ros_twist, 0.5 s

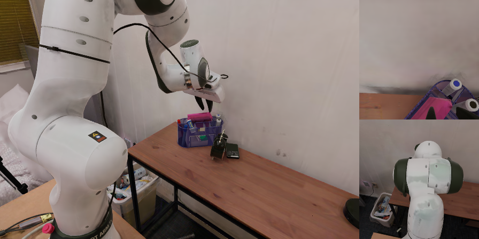R 660 89 175, 46 1 -89, 0 -100 -1, 33. Camera -136 -374 616, 69 54 -48, 62 -79 0

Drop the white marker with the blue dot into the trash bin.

twist: {linear: {x: 0.021, y: -0.040, z: -0.007}, angular: {x: 0.00, y: -0.04, z: -0.01}}
gripper: {position: 0.033}
